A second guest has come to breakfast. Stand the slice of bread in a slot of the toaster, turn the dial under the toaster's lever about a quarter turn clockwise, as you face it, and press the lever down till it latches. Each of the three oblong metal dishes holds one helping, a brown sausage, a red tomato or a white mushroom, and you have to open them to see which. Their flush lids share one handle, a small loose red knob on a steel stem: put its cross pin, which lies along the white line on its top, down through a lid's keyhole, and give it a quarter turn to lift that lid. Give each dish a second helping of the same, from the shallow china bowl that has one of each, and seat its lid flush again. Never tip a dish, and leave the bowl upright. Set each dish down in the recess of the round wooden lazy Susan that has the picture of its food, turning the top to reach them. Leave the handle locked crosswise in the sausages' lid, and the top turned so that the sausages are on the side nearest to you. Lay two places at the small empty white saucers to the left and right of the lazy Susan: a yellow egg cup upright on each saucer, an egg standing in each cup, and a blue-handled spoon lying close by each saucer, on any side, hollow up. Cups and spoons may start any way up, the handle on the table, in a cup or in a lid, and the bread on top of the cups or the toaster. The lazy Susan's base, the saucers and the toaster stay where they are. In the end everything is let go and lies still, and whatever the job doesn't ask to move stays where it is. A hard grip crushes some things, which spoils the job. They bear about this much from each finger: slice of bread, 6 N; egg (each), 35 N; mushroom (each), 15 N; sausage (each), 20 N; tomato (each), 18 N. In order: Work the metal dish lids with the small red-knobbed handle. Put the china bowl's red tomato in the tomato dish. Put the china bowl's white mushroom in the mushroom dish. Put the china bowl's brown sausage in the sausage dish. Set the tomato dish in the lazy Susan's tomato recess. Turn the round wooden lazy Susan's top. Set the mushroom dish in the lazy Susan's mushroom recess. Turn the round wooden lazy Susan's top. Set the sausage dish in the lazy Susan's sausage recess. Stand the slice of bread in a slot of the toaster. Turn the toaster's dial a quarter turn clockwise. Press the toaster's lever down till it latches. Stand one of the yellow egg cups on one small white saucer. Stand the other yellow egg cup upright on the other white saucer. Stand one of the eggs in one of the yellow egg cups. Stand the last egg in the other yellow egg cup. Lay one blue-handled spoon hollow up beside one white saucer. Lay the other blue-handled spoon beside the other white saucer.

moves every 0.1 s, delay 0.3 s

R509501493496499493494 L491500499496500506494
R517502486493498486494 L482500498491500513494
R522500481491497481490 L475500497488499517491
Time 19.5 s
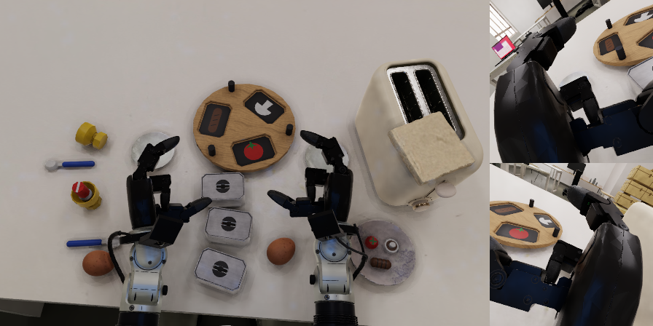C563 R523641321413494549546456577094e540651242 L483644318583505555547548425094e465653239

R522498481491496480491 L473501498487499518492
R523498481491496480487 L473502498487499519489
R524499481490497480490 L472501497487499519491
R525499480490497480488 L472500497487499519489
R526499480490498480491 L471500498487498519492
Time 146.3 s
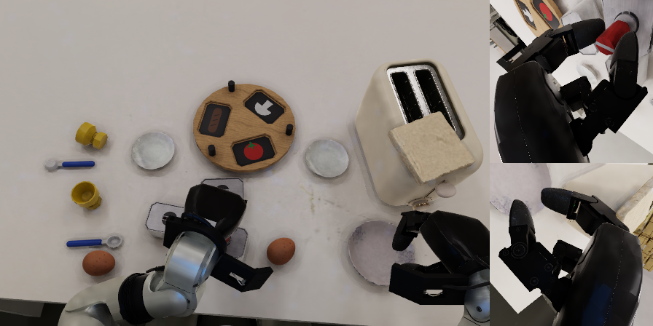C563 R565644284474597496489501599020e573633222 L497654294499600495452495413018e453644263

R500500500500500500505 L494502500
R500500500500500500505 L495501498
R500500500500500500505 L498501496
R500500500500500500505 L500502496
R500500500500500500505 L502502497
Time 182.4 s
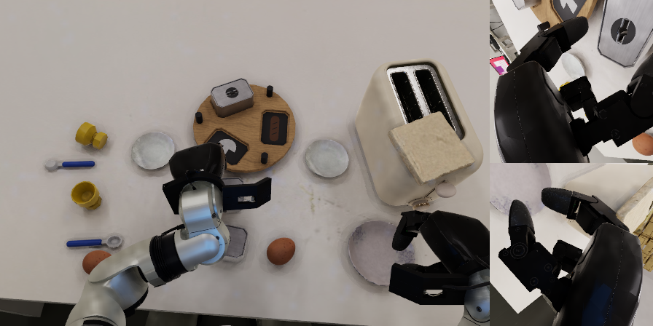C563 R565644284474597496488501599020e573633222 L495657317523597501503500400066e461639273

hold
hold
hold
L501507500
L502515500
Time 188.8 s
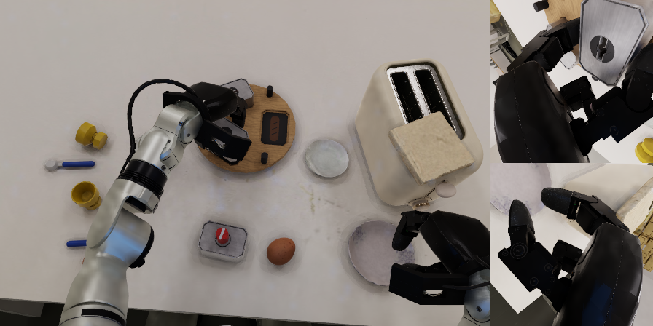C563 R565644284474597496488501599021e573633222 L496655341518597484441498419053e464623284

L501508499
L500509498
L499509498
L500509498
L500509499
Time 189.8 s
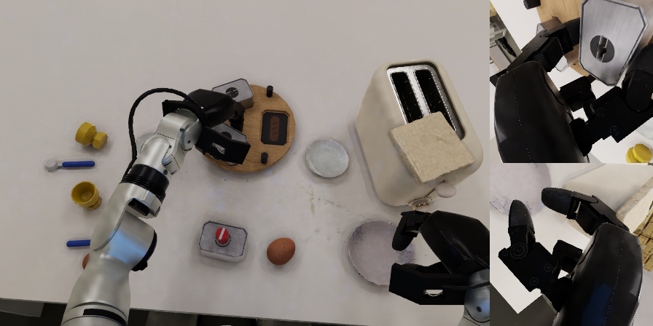C563 R565644284474597496488501599021e573633222 L496660341521597485444499417053e465624284

L500504498500501502516
L500503498499501502510
L498505498499500502507
L499504498499500501506
L500503498499500501505
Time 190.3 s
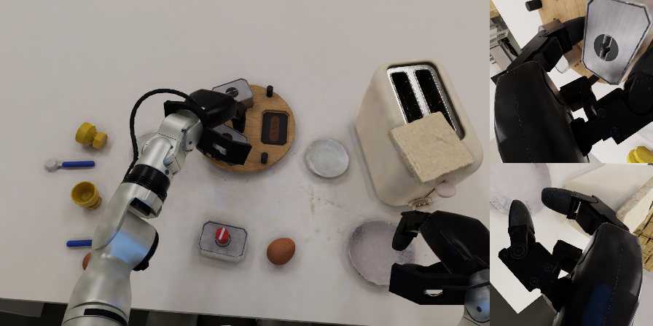C563 R565644284474597496488501599021e573633222 L497660342521597486444500417059e465624284

L500502499499500500505
L500501499500500500505
hold
hold
hold
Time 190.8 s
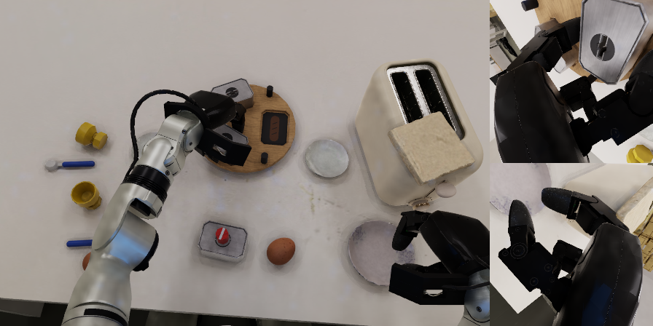C563 R565644284474597496488501599021e573633222 L496661341519597485444499417061e465624284

hold
L499491502
L498483504
L497475504
L498471504
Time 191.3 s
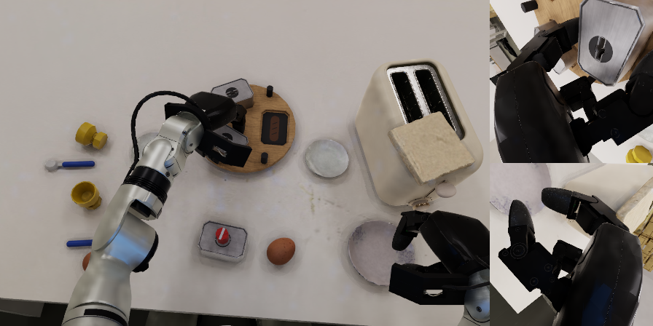C563 R565644284474597496488501599021e573633222 L496661341519597485443498418062e465624284

L505474502503501500496
L512479501505502501500
L524489498509503504479
L532498496512503507480
L539505495514504508466
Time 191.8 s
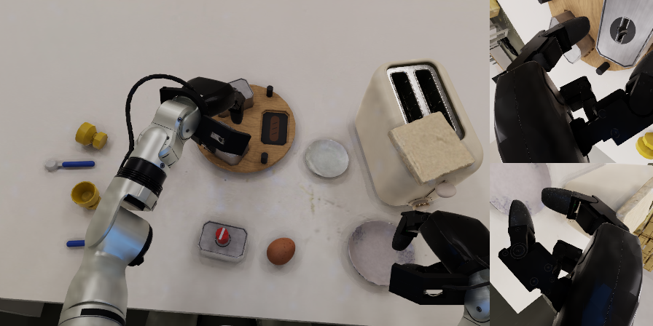C563 R565644284474597496488501599021e573633222 L497651342518598487442500418062e465623285

L535507497515504507473
L529507498513503507483
L517505499508501504493
L514504499506501503477
L514504499506501503478
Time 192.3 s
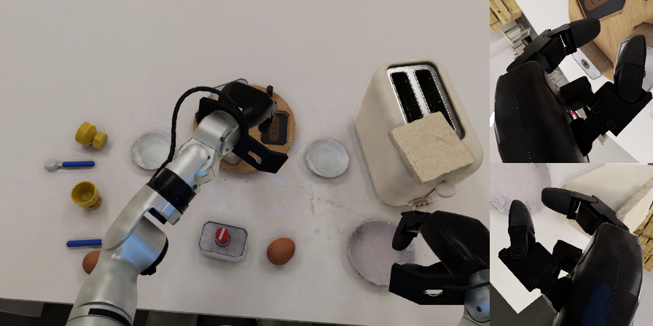C563 R565644284474597496488501599021e573633222 L512653340508600504437508423025e470626283

L515505498506502503488
L511504499505501503500
L508503500504500502500
L508504499503500502500
L508503499504500502500
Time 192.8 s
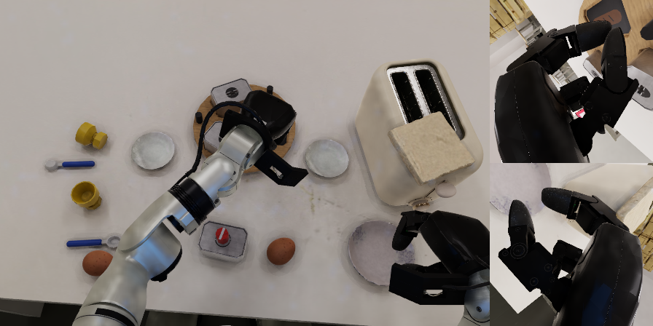C563 R565644284474597496488501599021e573633222 L518654338504599513434512426000e474627283

L508503499504501502500
L508502500504501502500
L505502500
L502501500
hold
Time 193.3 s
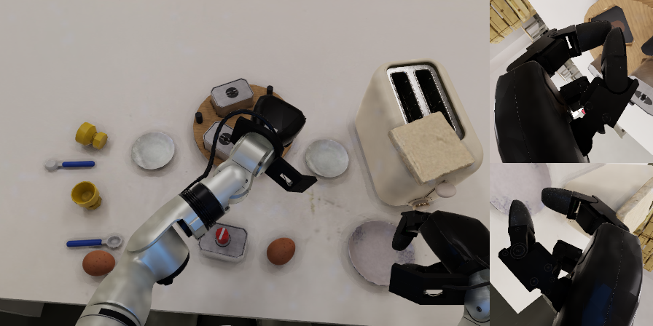C563 R565644284474597496488501599021e573633222 L521656338502598518433514427000e476628282

L502500500
L502500500
L502500500
hold
hold
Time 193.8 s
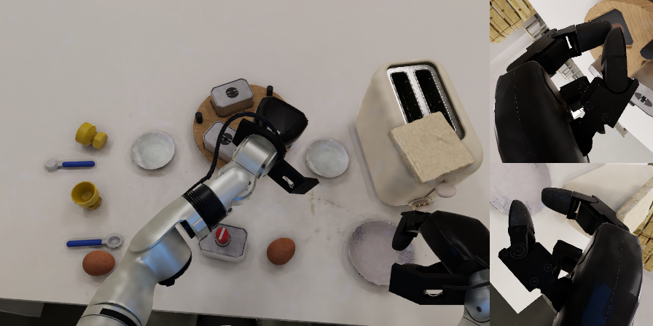C563 R565644284474597496488501599021e573633222 L522656338501598518433514427000e477628282

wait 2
L500507500
L500513499
L500519499
L500522498
L496515497
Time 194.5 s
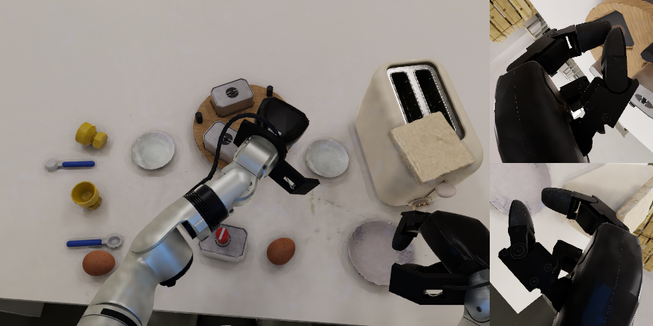C563 R565644284474597496488501599021e573633222 L522657338501598519433515427000e478628282

L492508496
L485502490
L480499484
L474499482500502500500
L472498484
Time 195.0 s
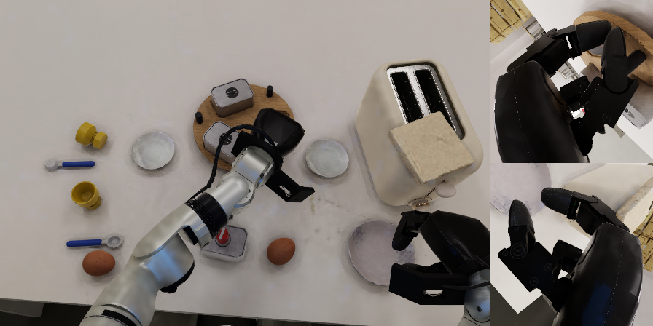C563 R565644284474597496488501599021e573633222 L521663337501598519433515427000e476631280

L471497488500504500500
L471497491500504499500
L470496497500503498500
L470497501500502498500
L471496507500502498500
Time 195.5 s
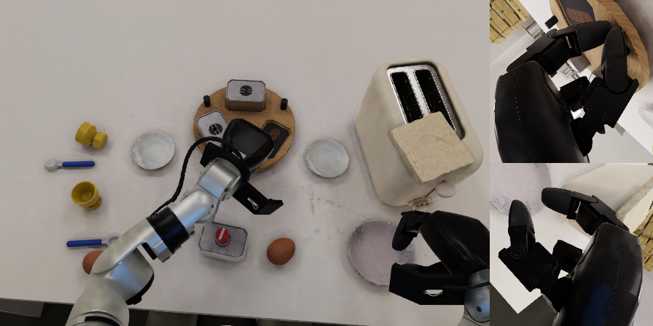C563 R565644284474597496488501599021e573633222 L507664331500598519431514429000e462636276

L472497510500502498500
L480498508
L482498510
L484497511
L482497513500499498500
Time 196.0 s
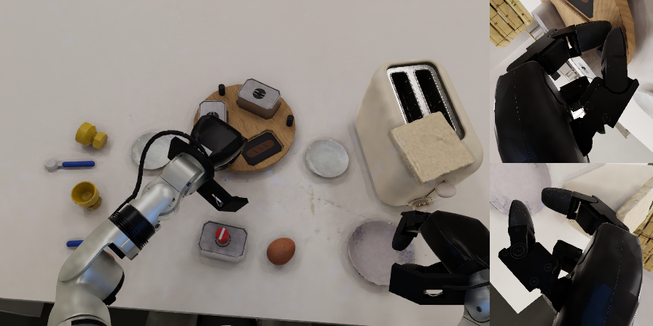C563 R565644284474597496488501599021e573633222 L493663334500598519428514432000e453634275

L485497510
L488498508
L490497508
L489497508499499498500
L489497508
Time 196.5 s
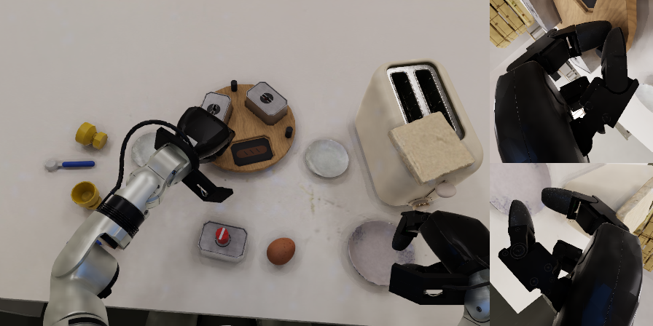C563 R565644284474597496488501599021e573633222 L489663337501598519427514433000e452631276

L492497507
L491497507
L491497507
L494498505
L495498503
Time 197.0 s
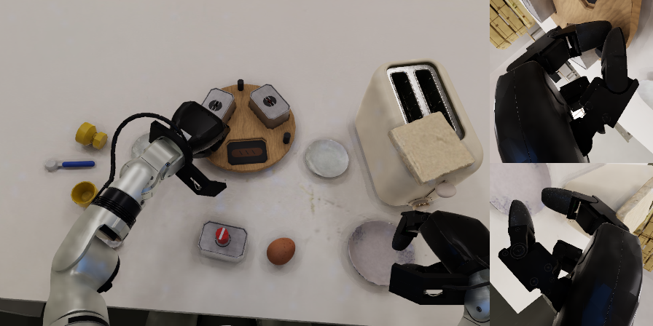C563 R565644284474597496488501599021e573633222 L486663340501598519427514433000e452629278

L496498502
L497498501
L497498501
L497498502
L497498501
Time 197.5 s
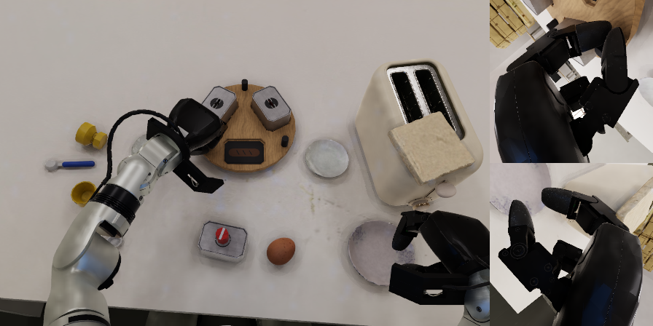C563 R565644284474597496488501599021e573633222 L486663341502598519427514433000e453628279

L497499501
L498499501
L498500501
hold
L500500498
L502500495
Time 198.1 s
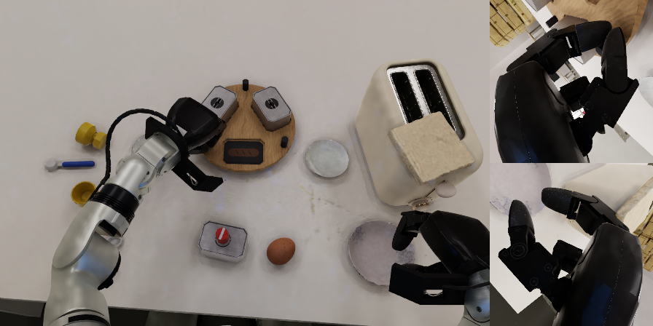C563 R565644284474597496488501599021e573633222 L485663341503598518428515432000e453628278

L503498495
L504496498
L505491500
L504488500
L505479496
L506473492499500497500
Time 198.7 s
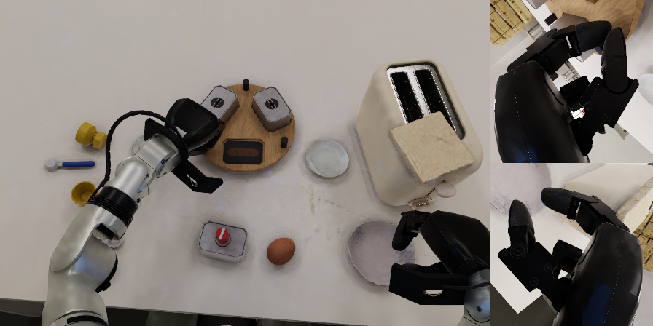C563 R565644284474597496488501599021e573633222 L485662340502598518429514431000e451629278

L508476484496498494514
L509484477494495491510
L510493470492492489517
L512496467491490487515
L512498465490490486523
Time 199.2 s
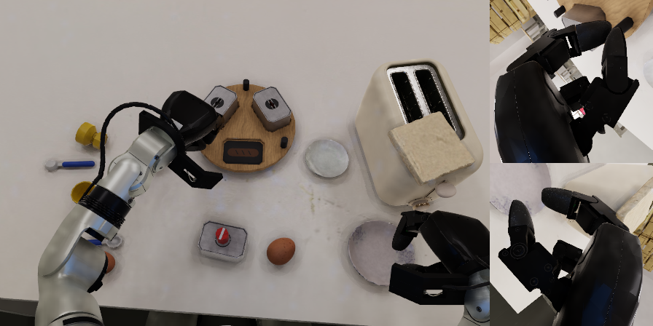C563 R565644284474597496488501599021e573633222 L485654337504599515431513428001e448629276

L511498465490489485520
L512499464490489485526
L512500464490489485521
L512500465490489486526
L511501465490488487522
